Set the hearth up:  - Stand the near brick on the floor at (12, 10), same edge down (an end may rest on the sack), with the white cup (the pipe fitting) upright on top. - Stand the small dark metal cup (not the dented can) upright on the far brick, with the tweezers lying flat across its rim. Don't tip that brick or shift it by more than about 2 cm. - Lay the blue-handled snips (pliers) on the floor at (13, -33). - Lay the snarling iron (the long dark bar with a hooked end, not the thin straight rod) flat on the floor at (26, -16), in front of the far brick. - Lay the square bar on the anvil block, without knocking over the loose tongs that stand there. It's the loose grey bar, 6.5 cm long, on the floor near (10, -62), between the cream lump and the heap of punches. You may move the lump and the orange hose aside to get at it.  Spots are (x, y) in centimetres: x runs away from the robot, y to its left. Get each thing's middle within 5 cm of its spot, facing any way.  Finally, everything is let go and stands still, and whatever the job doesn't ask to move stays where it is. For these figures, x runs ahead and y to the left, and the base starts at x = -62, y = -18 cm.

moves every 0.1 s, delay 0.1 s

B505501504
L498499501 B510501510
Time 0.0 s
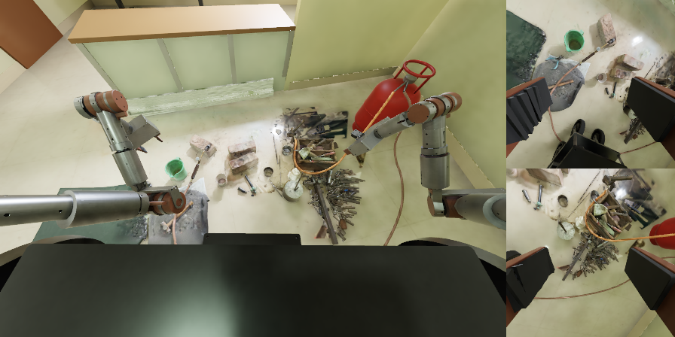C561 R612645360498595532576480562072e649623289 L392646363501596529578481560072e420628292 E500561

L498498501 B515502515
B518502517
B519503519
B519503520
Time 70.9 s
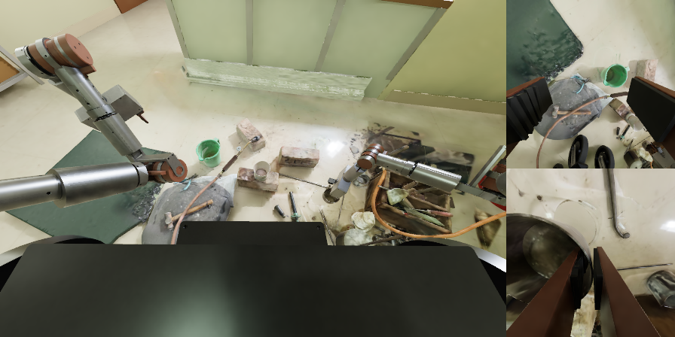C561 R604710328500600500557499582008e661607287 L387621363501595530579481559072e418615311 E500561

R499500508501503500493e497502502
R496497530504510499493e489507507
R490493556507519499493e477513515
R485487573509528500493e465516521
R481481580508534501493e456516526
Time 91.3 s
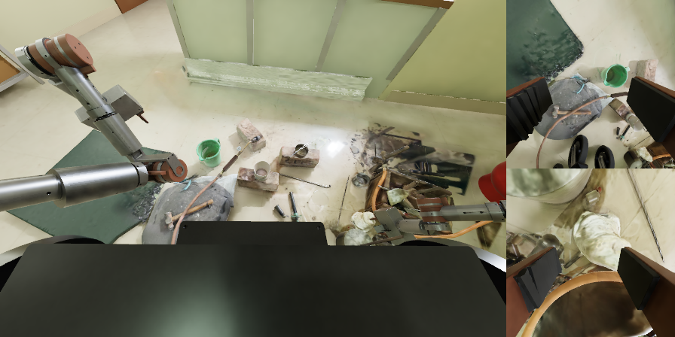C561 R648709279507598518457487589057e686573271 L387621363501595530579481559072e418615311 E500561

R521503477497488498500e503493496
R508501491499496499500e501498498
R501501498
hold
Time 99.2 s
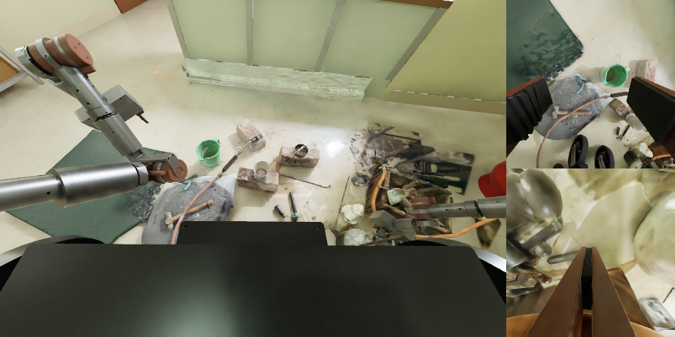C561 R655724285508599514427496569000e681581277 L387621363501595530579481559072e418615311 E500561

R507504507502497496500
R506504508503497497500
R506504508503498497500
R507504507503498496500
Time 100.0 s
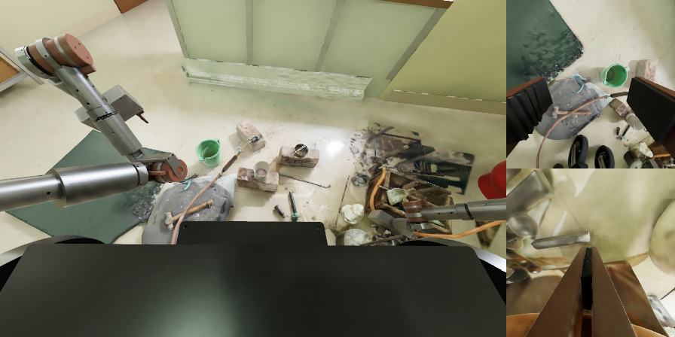C561 R660728290517596522421500562000e680587276 L387621363501595530579481559072e418615311 E500561

R501506501
R501506501
R501507501
R499505498
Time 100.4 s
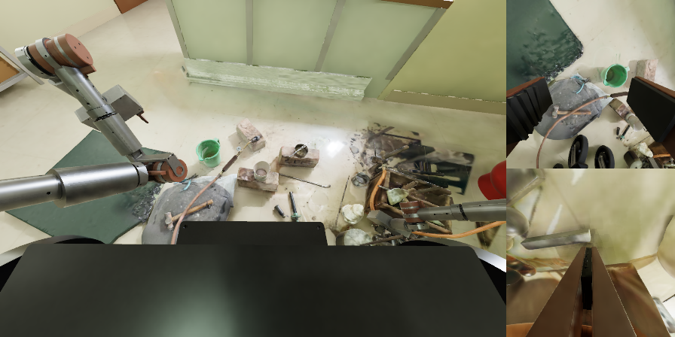C561 R661731291518596523421500562000e679589276 L387621363501595530579481559072e418615311 E500561

R498503495
R496502494
R495501493
R495501493
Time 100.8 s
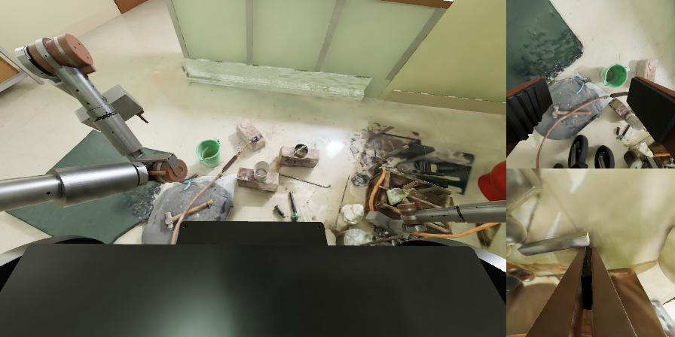C561 R660732289518596523422500562000e678591276 L387621363501595530579481559072e418615311 E500561

R495500493
R497500496
R498498498
R498495499
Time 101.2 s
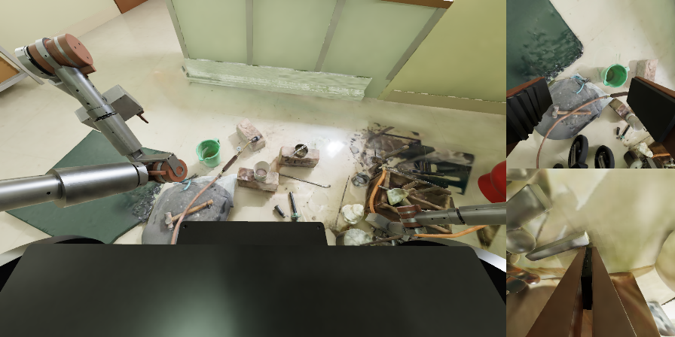C561 R659732287519595523422500562000e678591275 L387621363501595530579481559072e418615311 E500561

R499491500500500501530
R500488502500500500530
R501487501500500499515
R500487499
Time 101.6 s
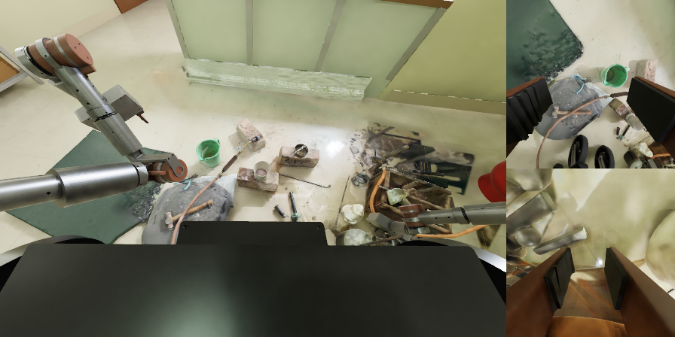C561 R658727287518596523422500562031e679588275 L387621363501595530579481559072e418615311 E500561

R500493500
hold
hold
hold
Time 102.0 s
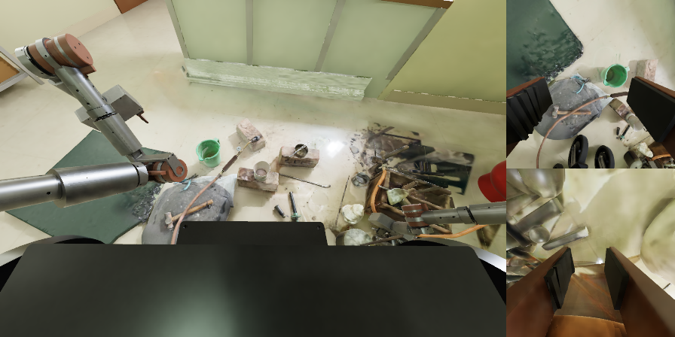C561 R658725286518596523422500562031e680586275 L387621363501595530579481559072e418615311 E500561

R501500499501507501493
R501500498501514502493
R501499497501515501500
R500499497501515501500
R500500496501515502500
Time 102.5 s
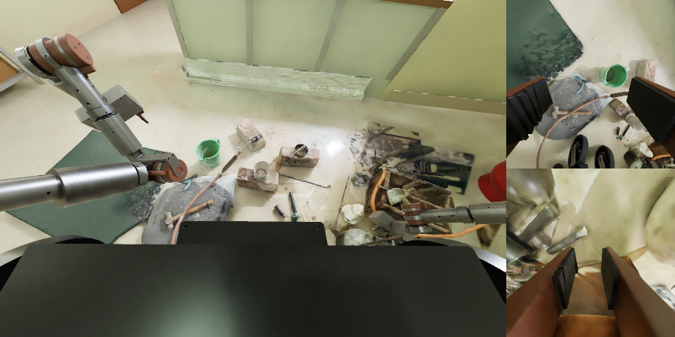C561 R658725286521596521435497576024e680586275 L387621363501595530579481559072e418615311 E500561

R500500497501514502500
R500500498500508501500
R501500498500508500500
R501500498501512501500
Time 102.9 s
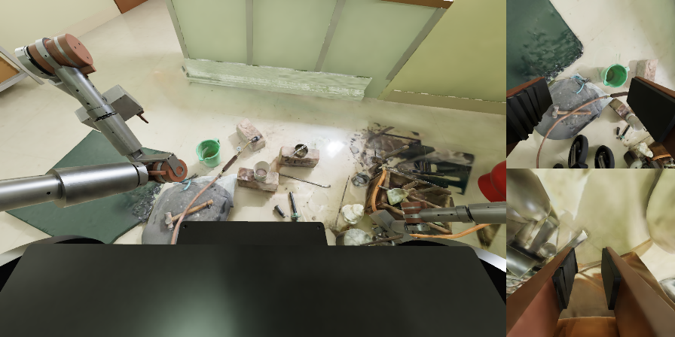C561 R658725285522596518449495586024e681587274 L387621363501595530579481559072e418615311 E500561

R500500498501510501500
R501500497500511501500
R501501498501515501500
R501501498501516501500
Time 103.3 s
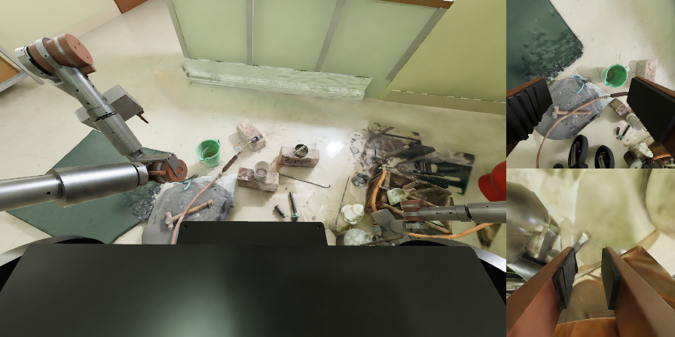C561 R658725284523596515466494594024e681587274 L387621363501595530579481559072e418615311 E500561

R500501498501516502500
R501501498501516501500
R501501498501515501500
R500502499501515502500
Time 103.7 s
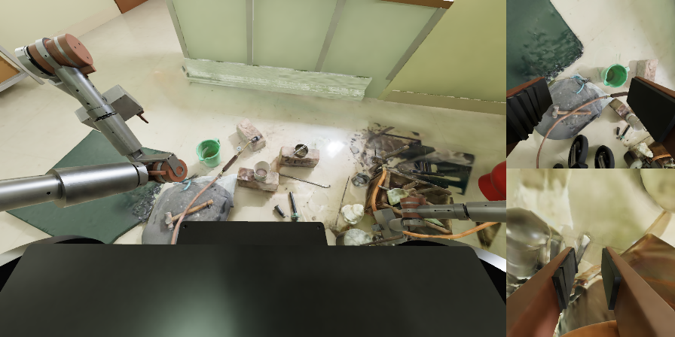C561 R658725283524596510491492599024e680588273 L387621363501595530579481559072e418615311 E500561

R501502498501516501500
R501501499501509500500
hold
hold
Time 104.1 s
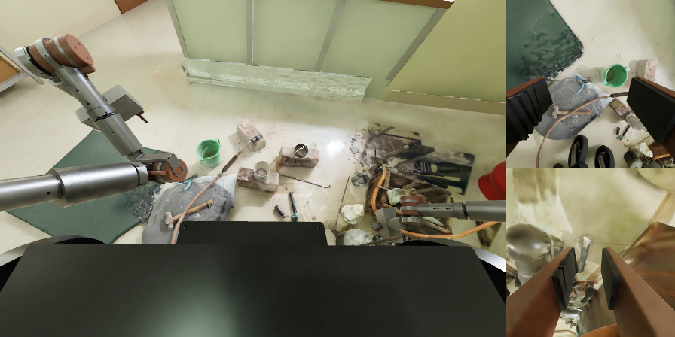C561 R658726283524597507507491599024e680588273 L387621363501595530579481559072e418615311 E500561

hold
R502502498
R503505498
R503506498
R502506497
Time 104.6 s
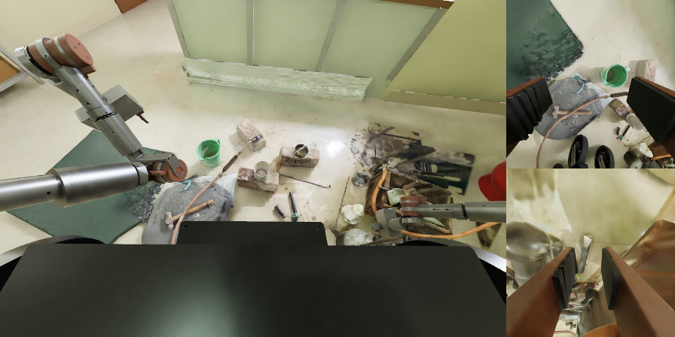C561 R659727282524597507507491599024e680589272 L387621363501595530579481559072e418615311 E500561

R502507497
R502506498
R501505499
R500505500
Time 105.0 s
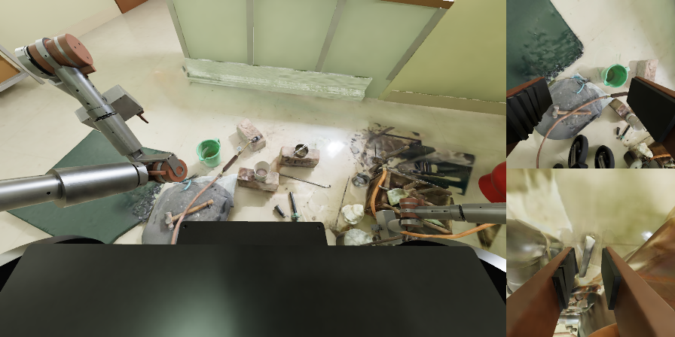C561 R660729281525597507507491599024e680591272 L387621363501595530579481559072e418615311 E500561

R500505500
R500505499
R499504499
R500504500
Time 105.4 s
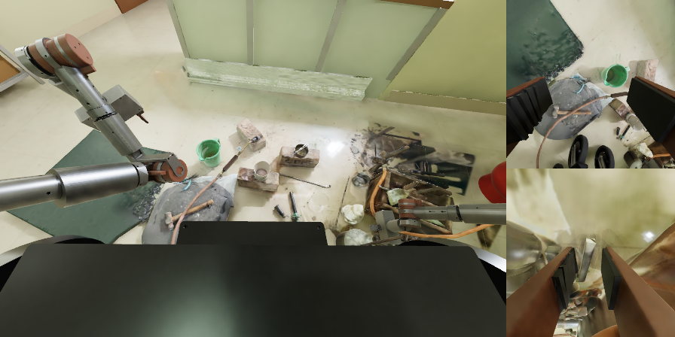C561 R660731281525597507507490599024e679592272 L387621363501595530579481559072e418615311 E500561

R500503500500500500477
R499501499499500500477
R499500500500500501492
R500500501500500500492
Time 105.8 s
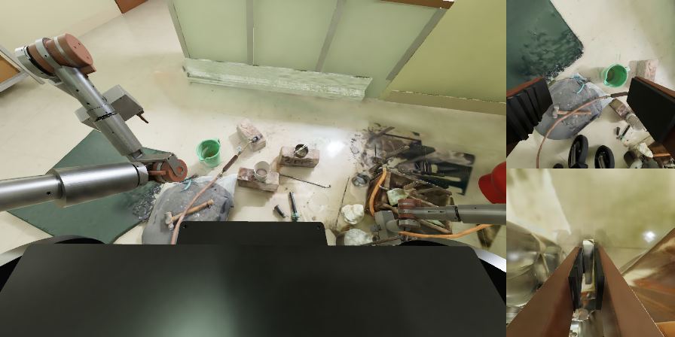C561 R660732281525597507507491599010e679593272 L387621363501595530579481559072e418615311 E500561

R500501500500500500492
R499496500
R499491499
R499490499
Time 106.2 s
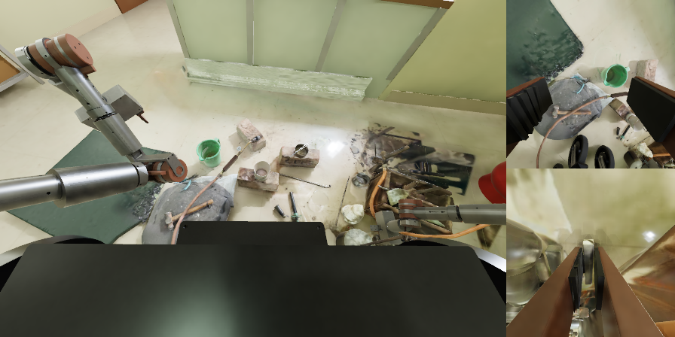C561 R660731281525597507508491599010e679592272 L387621363501595530579481559072e418615311 E500561

R498491499
R498491499
R498490498
R497490495500499505492
